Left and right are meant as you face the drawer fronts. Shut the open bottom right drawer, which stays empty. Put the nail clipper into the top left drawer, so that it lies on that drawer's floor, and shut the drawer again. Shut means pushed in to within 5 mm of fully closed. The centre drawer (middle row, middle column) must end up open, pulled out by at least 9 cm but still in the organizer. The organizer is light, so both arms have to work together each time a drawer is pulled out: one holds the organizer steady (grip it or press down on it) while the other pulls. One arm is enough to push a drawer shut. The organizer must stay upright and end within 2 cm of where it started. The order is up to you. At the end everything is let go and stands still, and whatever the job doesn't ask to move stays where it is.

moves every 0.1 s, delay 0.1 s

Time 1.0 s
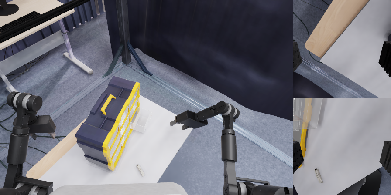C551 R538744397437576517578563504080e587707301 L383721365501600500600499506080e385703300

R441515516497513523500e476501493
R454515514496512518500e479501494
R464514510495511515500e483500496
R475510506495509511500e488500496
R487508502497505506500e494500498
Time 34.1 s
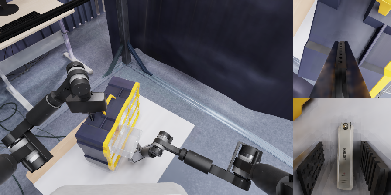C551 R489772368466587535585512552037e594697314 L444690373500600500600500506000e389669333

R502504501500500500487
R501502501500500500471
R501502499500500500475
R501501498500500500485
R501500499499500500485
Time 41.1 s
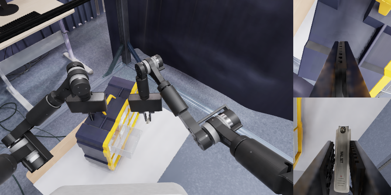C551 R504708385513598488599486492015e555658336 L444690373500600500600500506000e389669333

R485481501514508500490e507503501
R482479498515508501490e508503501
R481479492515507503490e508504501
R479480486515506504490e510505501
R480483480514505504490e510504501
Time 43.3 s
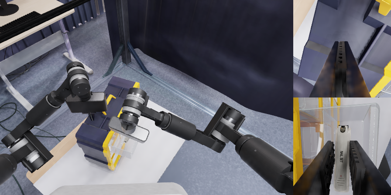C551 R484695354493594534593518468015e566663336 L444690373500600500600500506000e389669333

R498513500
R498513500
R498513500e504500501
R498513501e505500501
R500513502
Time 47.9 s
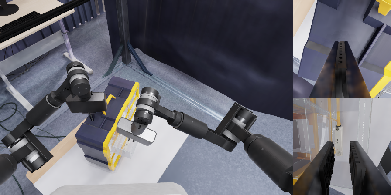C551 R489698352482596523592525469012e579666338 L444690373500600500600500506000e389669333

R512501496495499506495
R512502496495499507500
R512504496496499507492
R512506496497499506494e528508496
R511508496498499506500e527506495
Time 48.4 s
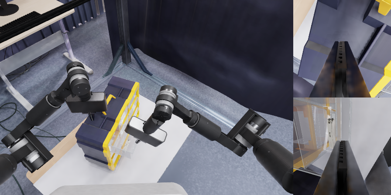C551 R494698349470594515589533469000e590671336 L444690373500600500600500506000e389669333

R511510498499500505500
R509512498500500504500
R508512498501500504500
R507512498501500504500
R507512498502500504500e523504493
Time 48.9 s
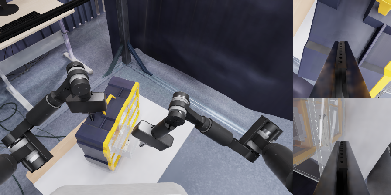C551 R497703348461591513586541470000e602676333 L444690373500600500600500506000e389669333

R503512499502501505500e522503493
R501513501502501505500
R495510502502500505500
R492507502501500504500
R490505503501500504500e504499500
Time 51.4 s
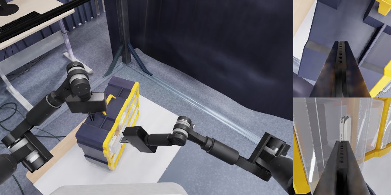C551 R474710356422557527554582481000e613688321 L444690373500600500600500506000e389669333

R488501504501500504500e496499502
R491501503
R491501503
R488500504
R490499503
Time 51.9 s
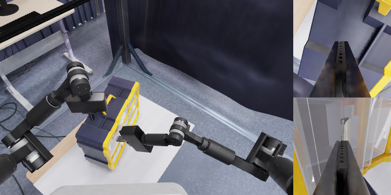C551 R469710359420553528550585482000e610689321 L444690373500600500600500506000e388669333

R492499502 Le497496502
R493500503 Le497497502
R492500503
R492500502
R495499501
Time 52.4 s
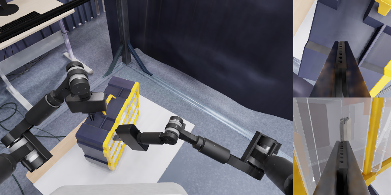C551 R465710360420553528550585482000e607689322 L444690373501600500600499506000e388669334

R498499500
R505500499
R511500497
R509500498
R510501498
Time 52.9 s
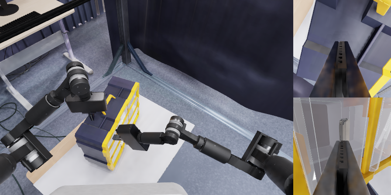C551 R467710360420553528550585482000e608688322 L444690373501600500600499506000e388669334

R513500497
R510501499e513495501
R510502502501500502514e514495500
R512503503502500503506
R510505502
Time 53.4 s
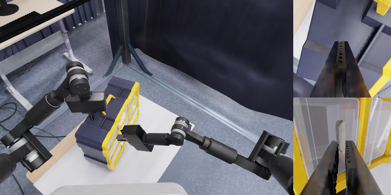C551 R472710360418550529547586483006e615687321 L444690373501600500600499506000e388669334

R507505505501500503500 L502500499
R506505510502500506506 L504501498
R507508510502501504506 L504502498
R507509509502501504508 L504502498
R506507510502500506507 L504502499
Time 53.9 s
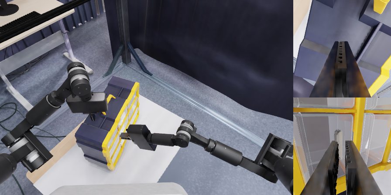C551 R475712363415543530541590486009e620688319 L445690372501600500600499506000e389669334

R506508510501500505500e510493502 L504502499
R506509510501500504506 L504503498
R506508511502500505506 L504503498
R506508510502500504500 L504502498
R506508510502500504507 L504502498
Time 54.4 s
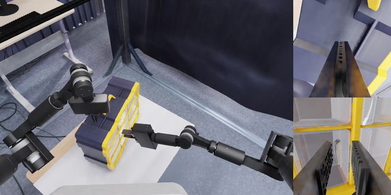C551 R477715369410532531530595489019e624686318 L448691372501600500600499506000e390669333

R506507511502500505507 L504503498
R505510509501501504500 L504503498
R505509508500501506506 L504503498
R505508509501501507506 L503504499
R505507509500502506500 L503504499
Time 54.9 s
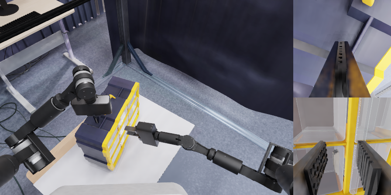C551 R480717374408523532523597495031e622694310 L449692371501600500600499506000e391670333

R504508506500501505506 L502504499
R503506508501500505506 L501504499
R503506508500501505500 L500504500
R503504507501501504500 L500503500
R502504506501500504506 L500502500
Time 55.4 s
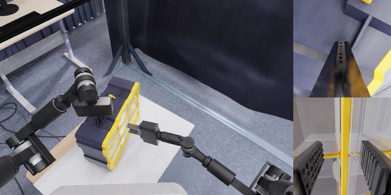C551 R482721379407513533513599496037e613706297 L450694371501600500600499506000e391671332

R502504506500500503506 L500503500
R502504505500501503500 L500503500
R502502504501501503500 L499503499
R502502504501500503500 L499502500
R502502504 L500502500
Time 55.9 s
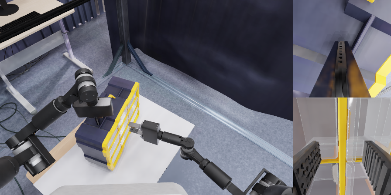C551 R483722381406508533508600498043e608709293 L450695371501600500600499506000e391672332

R501502503
R501502503500500502506 L500501500
R501502503501500502506 L500502500
R501502503
R501501502500500502500
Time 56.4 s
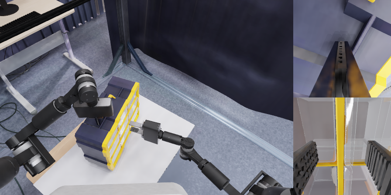C551 R483723383406505533505600499049e605710292 L450696371501600500600499507000e391672332

R501501502 L500501500
R501501502
R501501502501500501500 L500501500
R501501502 L500501500
R501501503 L500502500
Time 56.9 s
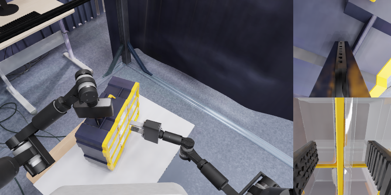C551 R484723384406503533503600500049e603710292 L450696371501600500600499507000e391672332

R500501502500500501500
R500501502
R501501502500500502500 L500501500
R501501502 L500502500
R501501502
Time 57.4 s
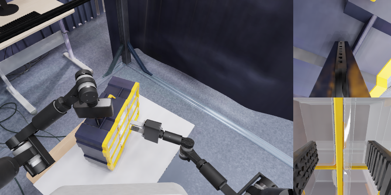C551 R484724385406501533501600500049e601710292 L450696371501600500600499507000e391672332

R500501501501500501500
hold
hold
hold
hold
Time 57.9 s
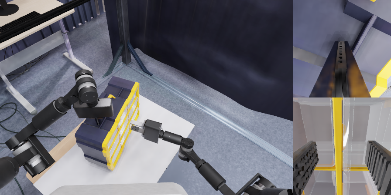C551 R484724385406500533500600500049e599711292 L450696371501600500600499507000e391672332

R496500502
R492499504
R489499504
R488499504
R489499504
R489499505
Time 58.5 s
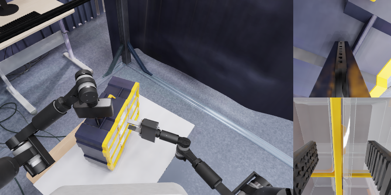C551 R479724387406499533499600500049e595710293 L450696371501600500600499507000e391672332

R488499505
R488499505
R493495503
R497490501
R500490500
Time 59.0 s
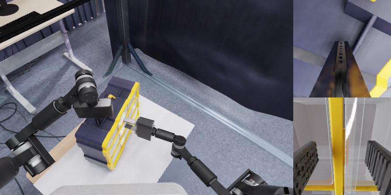C551 R475722389406499533499600500049e592709295 L450696371501600500600499507000e391672332

R500490500
R502495499
R504498498
R507499497
R510499496
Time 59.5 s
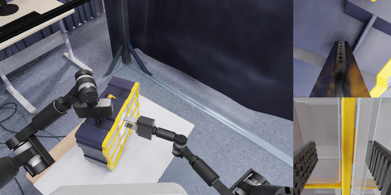C551 R477721388406500533500600500050e595709295 L450696371501600500600499507000e391672332

R511499496
R512500496
R512500496
R511499496
R511499496
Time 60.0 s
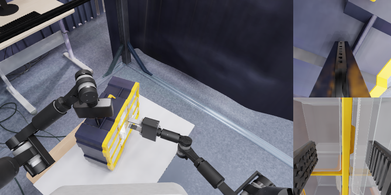C551 R482721386406500533500600500050e600710292 L450696371501600500600499507000e391672332

R512500495
R512499496
R511500496
R511500496
R512499496
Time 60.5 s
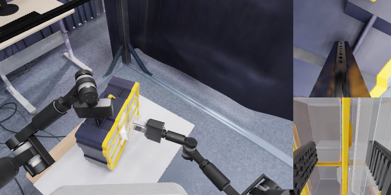C551 R488721384406500533500600500050e605711290 L450696371501600500600499507000e391672332

R512499495
R512500496
R512500496
R511500496
R511500496
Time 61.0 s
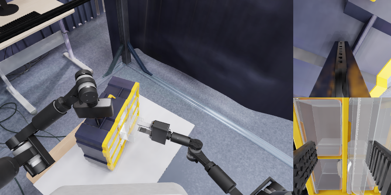C551 R494721382406500533500600500050e610711287 L450696371501600500600499507000e391672332

R512499496
R512499496
R511500496e505502491
R507503498e500503493
R502506500
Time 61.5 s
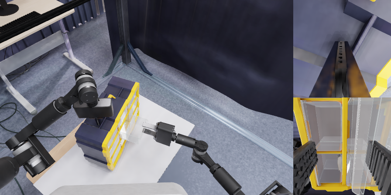C551 R499721380406500533500600500050e614711284 L450696371501600500600499507000e391672332

R500507500
R500507500
R504505498
R507501497
R508501497
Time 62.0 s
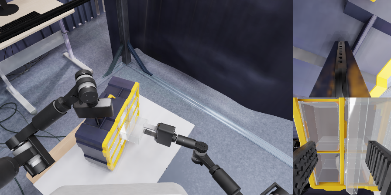C551 R500723380406500533500600500050e613712283 L450696371501600500600499507000e391672332

R508500498
R507500498
R506500498
R505500498
R507497497500500500516
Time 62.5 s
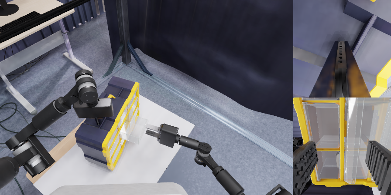C551 R504723379406500533500600500050e616712282 L450696371501600500600499507000e391672332

R509494496500500500516
R510493496500500500519
R510493496500500500514
R507496498
R503499499
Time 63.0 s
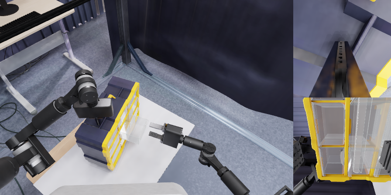C551 R508720377405499533499600500080e620711280 L450696371501600500600499507000e391672332

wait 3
L500497500
L500493500
L500491500
L500490500
L501489501
